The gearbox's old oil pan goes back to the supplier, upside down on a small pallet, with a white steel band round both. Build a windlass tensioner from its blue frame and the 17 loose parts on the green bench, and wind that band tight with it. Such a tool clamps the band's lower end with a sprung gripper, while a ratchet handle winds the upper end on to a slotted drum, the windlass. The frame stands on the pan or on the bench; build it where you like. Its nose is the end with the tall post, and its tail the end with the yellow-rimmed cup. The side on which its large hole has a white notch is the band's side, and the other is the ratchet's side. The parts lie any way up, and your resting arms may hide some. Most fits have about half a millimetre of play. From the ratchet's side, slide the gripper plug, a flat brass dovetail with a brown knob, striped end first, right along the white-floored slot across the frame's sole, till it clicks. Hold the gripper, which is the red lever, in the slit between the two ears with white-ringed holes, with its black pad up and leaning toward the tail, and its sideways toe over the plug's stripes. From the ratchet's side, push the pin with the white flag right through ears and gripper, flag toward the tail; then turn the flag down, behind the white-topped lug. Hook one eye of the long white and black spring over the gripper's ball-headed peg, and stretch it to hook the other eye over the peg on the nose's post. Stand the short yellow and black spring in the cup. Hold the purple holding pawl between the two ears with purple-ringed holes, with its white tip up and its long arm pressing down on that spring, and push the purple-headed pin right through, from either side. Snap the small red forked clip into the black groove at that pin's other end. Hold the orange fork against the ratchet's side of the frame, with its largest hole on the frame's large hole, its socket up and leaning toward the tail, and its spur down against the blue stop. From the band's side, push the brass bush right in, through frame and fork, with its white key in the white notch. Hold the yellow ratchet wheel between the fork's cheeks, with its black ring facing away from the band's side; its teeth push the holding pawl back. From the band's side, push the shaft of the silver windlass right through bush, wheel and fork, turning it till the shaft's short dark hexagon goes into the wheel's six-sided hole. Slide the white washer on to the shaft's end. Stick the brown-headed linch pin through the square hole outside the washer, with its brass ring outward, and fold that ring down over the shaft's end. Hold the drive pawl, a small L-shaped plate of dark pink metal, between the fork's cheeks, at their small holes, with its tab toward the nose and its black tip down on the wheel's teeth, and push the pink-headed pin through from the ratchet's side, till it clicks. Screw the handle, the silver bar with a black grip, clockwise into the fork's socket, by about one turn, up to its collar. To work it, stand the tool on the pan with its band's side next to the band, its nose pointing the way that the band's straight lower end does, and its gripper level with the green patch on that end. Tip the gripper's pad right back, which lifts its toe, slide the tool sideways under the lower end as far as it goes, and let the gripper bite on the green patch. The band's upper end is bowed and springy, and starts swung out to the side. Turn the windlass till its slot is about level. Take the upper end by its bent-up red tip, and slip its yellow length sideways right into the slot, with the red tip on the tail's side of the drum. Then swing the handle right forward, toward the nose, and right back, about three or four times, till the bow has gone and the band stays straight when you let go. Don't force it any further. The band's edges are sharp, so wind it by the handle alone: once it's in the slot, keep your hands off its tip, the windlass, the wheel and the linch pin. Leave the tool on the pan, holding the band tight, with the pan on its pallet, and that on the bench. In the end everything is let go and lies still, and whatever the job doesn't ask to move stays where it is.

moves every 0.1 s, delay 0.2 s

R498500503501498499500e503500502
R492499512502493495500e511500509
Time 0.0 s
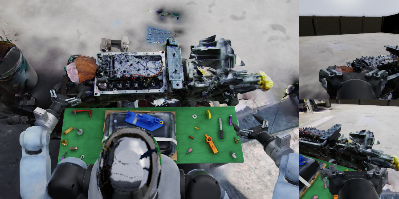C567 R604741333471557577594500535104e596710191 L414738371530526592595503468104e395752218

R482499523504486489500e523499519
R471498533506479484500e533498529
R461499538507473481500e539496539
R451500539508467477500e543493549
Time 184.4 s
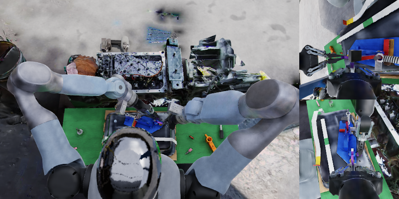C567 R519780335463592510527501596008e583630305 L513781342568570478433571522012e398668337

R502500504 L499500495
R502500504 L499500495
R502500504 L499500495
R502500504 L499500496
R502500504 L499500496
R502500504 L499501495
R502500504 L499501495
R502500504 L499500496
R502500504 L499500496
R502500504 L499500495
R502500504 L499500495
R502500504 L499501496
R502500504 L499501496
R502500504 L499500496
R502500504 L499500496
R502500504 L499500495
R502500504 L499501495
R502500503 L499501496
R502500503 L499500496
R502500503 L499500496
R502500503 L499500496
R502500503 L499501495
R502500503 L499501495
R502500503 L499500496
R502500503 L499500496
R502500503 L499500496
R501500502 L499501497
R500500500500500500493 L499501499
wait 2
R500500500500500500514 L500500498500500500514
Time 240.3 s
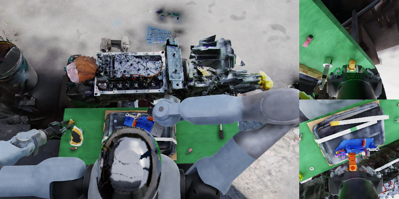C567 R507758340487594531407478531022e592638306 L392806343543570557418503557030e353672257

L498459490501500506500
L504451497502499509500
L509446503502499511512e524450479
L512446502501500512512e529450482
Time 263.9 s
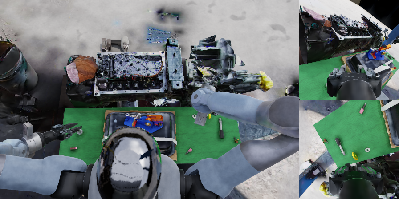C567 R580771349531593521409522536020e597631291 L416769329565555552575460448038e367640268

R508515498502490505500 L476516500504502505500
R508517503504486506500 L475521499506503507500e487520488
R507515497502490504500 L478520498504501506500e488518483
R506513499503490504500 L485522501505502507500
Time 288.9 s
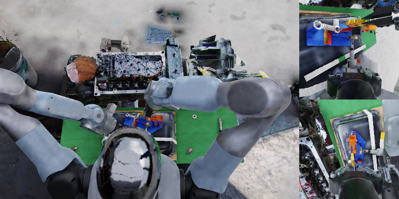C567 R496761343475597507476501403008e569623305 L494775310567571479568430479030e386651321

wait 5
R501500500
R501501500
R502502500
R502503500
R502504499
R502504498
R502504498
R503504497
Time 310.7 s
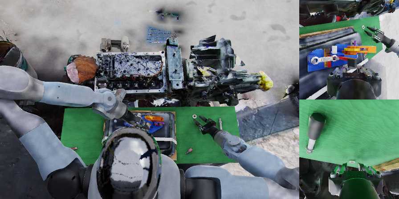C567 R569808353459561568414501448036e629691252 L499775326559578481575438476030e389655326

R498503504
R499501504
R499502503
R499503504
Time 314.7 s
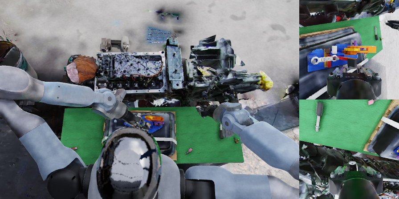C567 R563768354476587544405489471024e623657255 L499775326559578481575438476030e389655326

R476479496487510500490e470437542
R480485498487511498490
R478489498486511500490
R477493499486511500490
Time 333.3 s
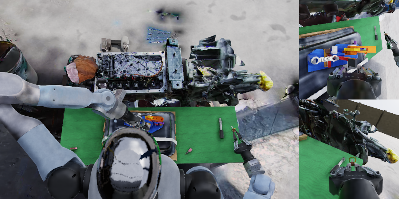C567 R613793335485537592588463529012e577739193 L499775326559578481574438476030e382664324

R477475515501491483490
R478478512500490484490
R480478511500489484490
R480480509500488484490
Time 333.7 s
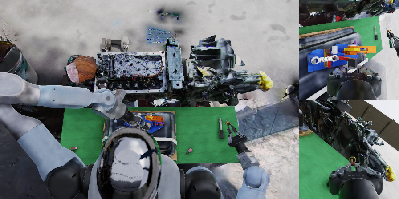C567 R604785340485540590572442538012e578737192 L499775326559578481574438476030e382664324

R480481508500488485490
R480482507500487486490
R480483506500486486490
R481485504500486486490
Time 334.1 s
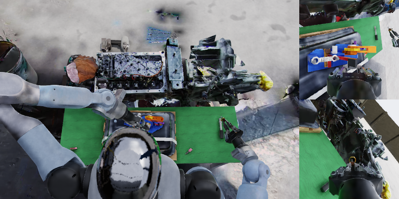C567 R596779343479545587551429549012e583733192 L499775326559578481574438476030e382664324

R481485504500486487490
R481486504500485487490
R481486503501485487490
R488491502506482478490
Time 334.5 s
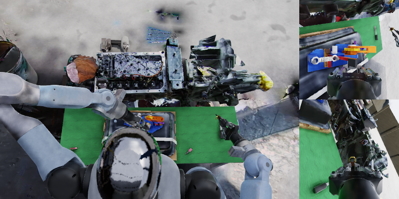C567 R589774344471550582525422557012e589730194 L499775326559578481574438476030e382664324

R495496501511478468490e506494502
R498497501513477466490e505494500
R497497500513477467490
R498497500513478467490
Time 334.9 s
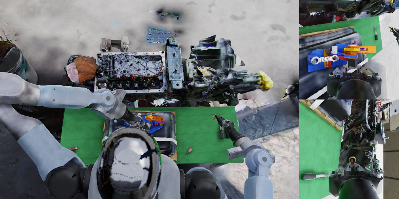C567 R587773344469552579474415546012e592728196 L499775326559578481574438476030e382664324

R499496502514478467490e507489499
R498495502514478467490e519471499
R497500498512477466490
R497500499512477466490
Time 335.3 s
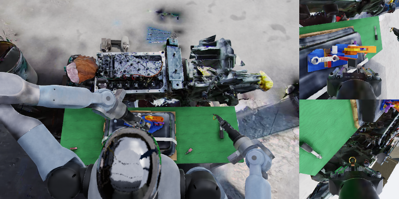C567 R587772345469551580425435512012e594725196 L499775326559578481574438476030e382664324

R498498500513477466490e520466503
R490495500508480477490e521468507
R482494499501483486490
R480489502501484488490
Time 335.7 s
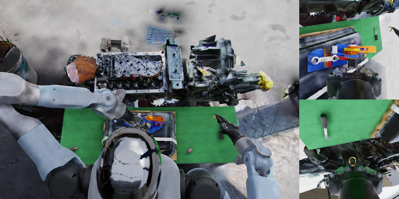C567 R586772344467552579406475477012e601714197 L499775326559578481574438476030e382664324

R479488502501484488490
R480490502501484489490
R480490502501483489490
R480491501502483489490
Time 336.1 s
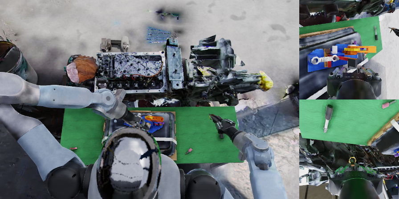C567 R578769344459558571411491456012e608707202 L499775326559578481574438476030e382664324

R480491501502483490490
R479492501501483490490
R480491502502483490490
R478492501502482491490
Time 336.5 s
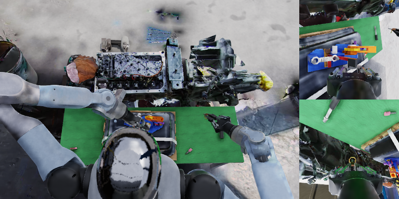C567 R570766344453563561424505435012e614703209 L499775326559578481574438476030e382664324

R479493501502482491490
R480493502502482491490
R480493502502482491490
R479494501502482491490
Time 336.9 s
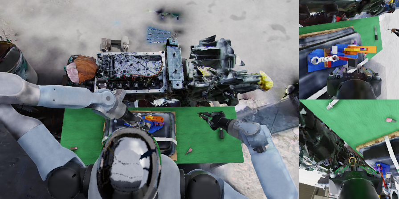C567 R562764344447569550444516419012e620699219 L499775326559578481574438476030e382664324

R480494501501482492490
R479494502501482492490
R480494504502482492490
R480495503502482493490
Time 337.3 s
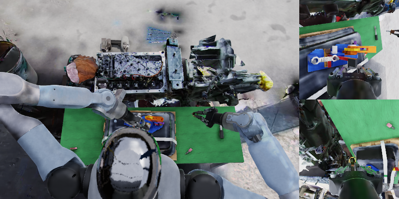C567 R554762344445575537470523408012e625696231 L499775326559578481574438476030e382664324

R480495503502482493490
R480495503501482493490
R480495503501481493490
R480496503501481493490
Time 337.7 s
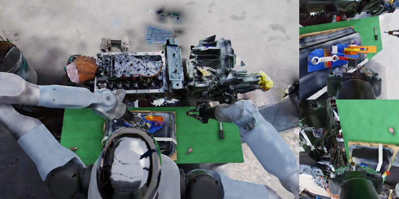C567 R545761344445580523498527404012e629691247 L499775326559578481574438476030e382664324

R480496503501482493490
R479496504501481494490
R479496504500481494490
R479497504500482494490
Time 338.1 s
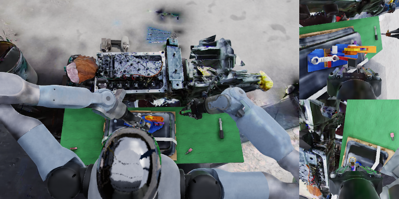C567 R537760344448585509527526407012e629686264 L499775326559578481574438476030e382664324

R479496504500481495490
R479497504499481495490
R479497506499482494490
R478498505499481495490
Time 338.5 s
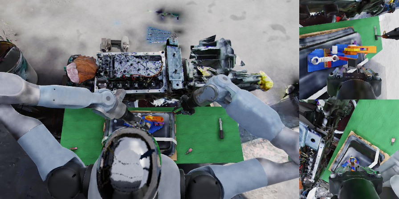C567 R529760344455589495553522418012e624680283 L499775326559578481574438476030e382664324

R477498504499481496490
R477499504498482495490e470474546
R476499504497481495490e464470545
R478498507497481495490
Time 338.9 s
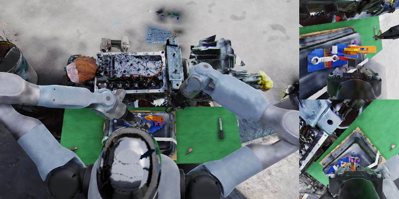C567 R519760344465592482575516436012e614673302 L499775326559578481574438476030e382664324

R478499506497482495490
R478500505497484496490e458479535
R480500504497486497490e459476528
R487500506498489497490
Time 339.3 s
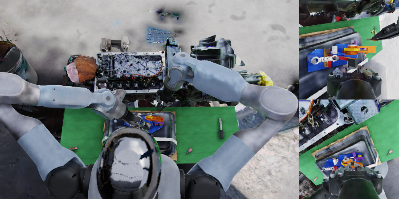C567 R510760345478593470591507458012e599665317 L499775326559578481574438476030e382664324

R490503503499494498490
R492506500e485491506
R494506498499499500490e488489503
R497503499
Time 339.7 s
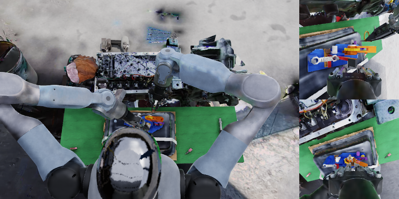C567 R506762346484593466595504468012e589660324 L499775326559578481574438476030e382664324

R496503500
R495503499500499501490
R495504498e491493503
R495504498e490492503
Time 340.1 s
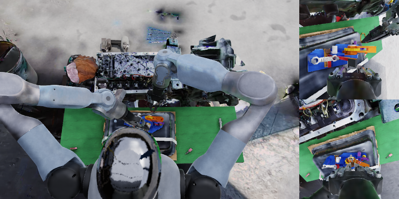C567 R505764346485593466595504469012e586658325 L499775326559578481574438476030e382664324

R497502499
R498500499
R498499499
R498499499
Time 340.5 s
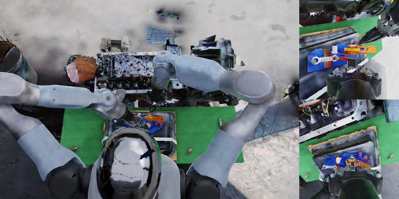C567 R505765345485593466595504469012e584656326 L499775326559578481574438476030e382664324

R498499499
R498499499
R498499499
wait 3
R500502500
R500504500501500500490
R501504500
R501502499
R501502500
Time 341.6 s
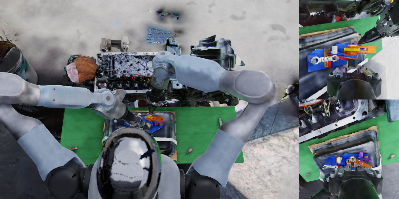C567 R504765345485593466595505470012e584656326 L499775326559578481574438476030e382664324

R501502500
R501503500
R501504500
R502505500
R502505500e496496501
R501505500e495496501
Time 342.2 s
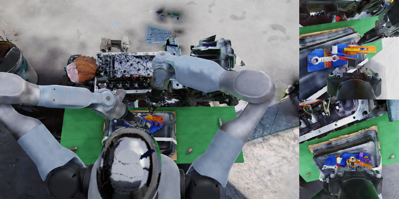C567 R504766345485593466595505469012e584656326 L499775326559578481574438476030e382664324

R501503500
R501505500
R500500500
hold
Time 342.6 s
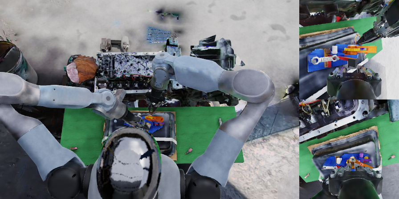C567 R504767345485593466595504469012e583655326 L499775326559578481574438476030e382664324

hold
hold
hold
R501499501
R502498501501500500490
R502498501502499499490
R503500500503499499490
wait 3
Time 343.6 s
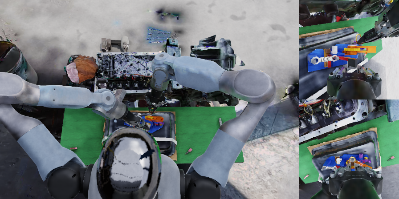C567 R504766345486594469595505470012e583654325 L499775326559578481574438476030e382664324

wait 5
R500500500498499500490
R500500500496499500490
hold
R499501502
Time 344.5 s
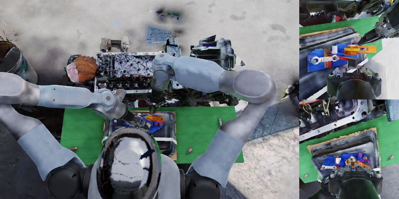C567 R505766345486593466596504471012e583655325 L499775326559578481574438476030e382664324

R499501500
R499502499
R499502500
R499502500
R500502500
R500503500
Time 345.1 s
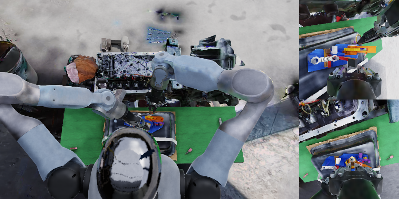C567 R505767345486593466596503471012e582655326 L499775326559578481574438476030e382664324

R500503500
R500502500
R499502500
R499503500
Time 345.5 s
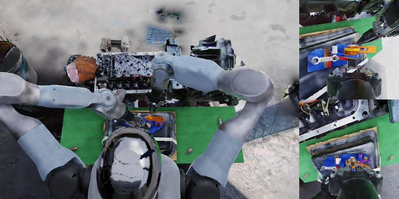C567 R505767345486593466596504471012e582656326 L499775326559578481574438476030e382664324

R500503500
R500504501
R500505501
R500505500
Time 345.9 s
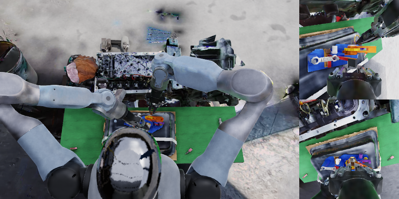C567 R504768345486593466596504471012e582656327 L499775326559578481574438476030e382664324

R500504500
R500504500
R500505500
R500505500
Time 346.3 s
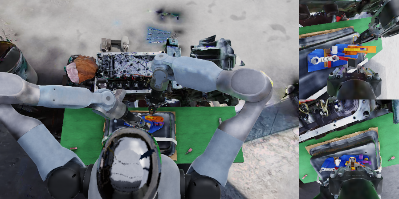C567 R504770345486593466596504471012e582657327 L499775326559578481574438476030e382664324

R500500500
R500500500
hold
hold
R500500500500500500514
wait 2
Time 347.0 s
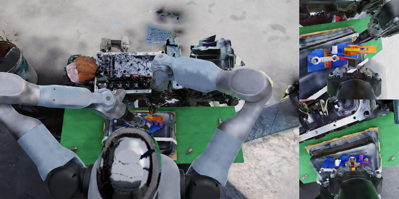C567 R504770345486593466596504471013e582657327 L499775326559578481574438476030e382664324

R500500500500500500494
R500500500500500500491
R500500500500500500493
hold
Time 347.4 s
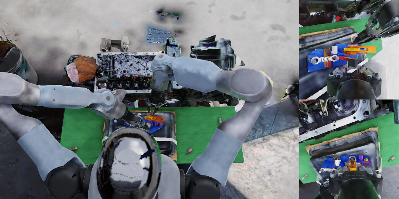C567 R504770345486593466596504471017e582657327 L499775326559578481574438476030e382664324

hold
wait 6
R501500505502501500500
R503499510505501499500
R504499512505501499500
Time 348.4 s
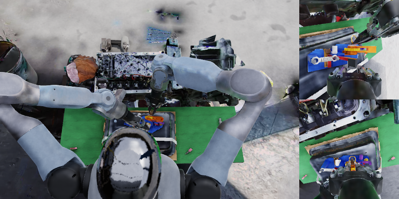C567 R504770346486593467596504471015e582657327 L499775326559578481574438476030e382664324

R503500510505501499500
R502504506503501499500
R501505501
R500507499
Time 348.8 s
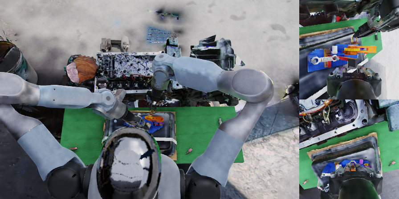C567 R506771350487595473595505469015e582656326 L499775326559578481574438476030e382664324

R500507499
R499507499e494497502
R499508499e494497502
R500506499
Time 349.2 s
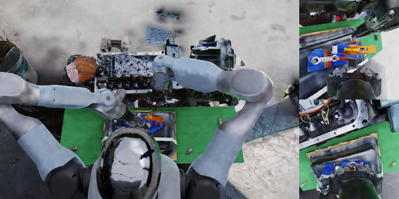C567 R506773350487595473595505470015e582656327 L499775326559578481574438476030e382664324

R500506498
R499506496
R498506494
R498506494
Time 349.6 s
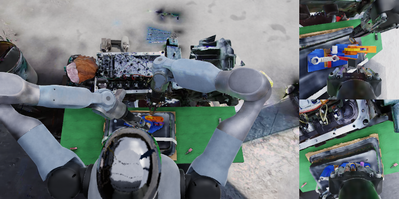C567 R505775350487596473595505469015e581656328 L499775326559578481574438476030e382664324

R498505493e494494501
R498504492e493492500
R498502492
R499501495
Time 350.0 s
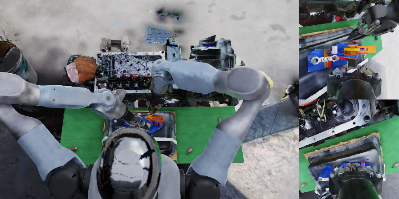C567 R505777348487595473595505469015e580656328 L499775326559578481574438476030e382664324

R499500497
R500500500
R501500502
R502500504
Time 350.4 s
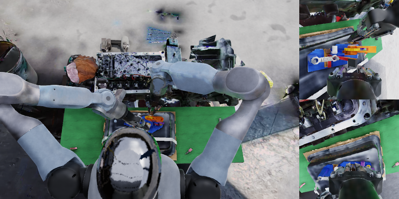C567 R504778347487596473595504469015e579655328 L499775326559578481574438476030e382664324

R502500505
R502500505e494496501
R502501505e494495501
R501500505
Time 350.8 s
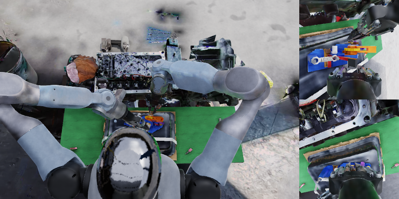C567 R505778348487595473595504470015e578655328 L499775326559578481574438476030e382664324

R500499503
hold
hold
hold
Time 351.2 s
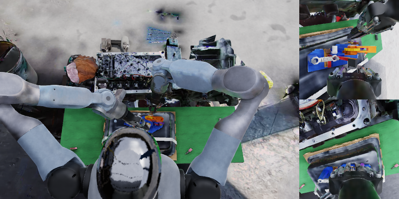C567 R505778350487595473595504470015e577654328 L499775326559578481574438476030e382664324

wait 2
L500500500500500500514
L500500500500500500510
L500500500500500500509
L501499497
L501499497
L501499498
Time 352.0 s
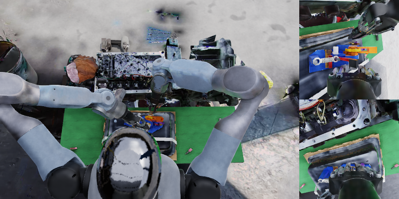C567 R505778350487595473595504470015e577654328 L499776327559579481575438476039e382664324

L501499498
L501499498
L501499498
L501499498
L501499498
L501499498
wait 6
R502493504 L496495501
R503485507 L493491503
R505481510500504499500 L490487505500501499500
R507481509500508498500 L488486505501502499500
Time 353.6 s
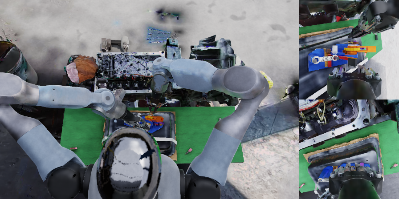C567 R506775351487595472595504470015e577652327 L498774326559578481574438476039e380663322

R510488504500514496500 L486485506502502498500
R511495499499518495500 L486483506503503497500
R511499493498518495500 L487485503504506495500e488492483
R511499493498518495500 L488488502505509494500e491492485
